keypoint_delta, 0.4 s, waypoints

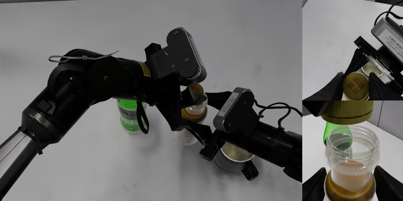R 77 737 282, -79 34 51, 55 1 84, 53. L 72 647 282, 69 70 20, 28 -1 -96, 30. Camera 940, 0 93 38, 100 0 0

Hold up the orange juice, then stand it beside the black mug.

R500500500523500534477500466 L507506501491499529508499472
